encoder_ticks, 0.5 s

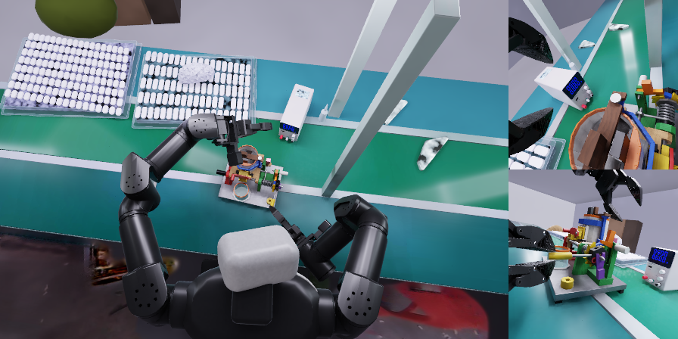R joints -76 -22 155 -117 152 -60 83, 346 -58 96, 74 64 -21, -2 -29 -96, 12. L joints -80 27 -86 -60 -41 -37 -21, 628 -11 232, 36 -62 -70, 7 76 -64, 75. Camera 49 -5 1389, 34 2 -94, 5 -100 0
1187,1796,3806,718,3775,1369,2995,12,1134,2358,1065,1367,1582,1630,1815,75

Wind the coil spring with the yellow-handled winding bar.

1243,1809,3768,753,3767,1262,2997,0,1134,2358,1065,1367,1582,1630,1815,76
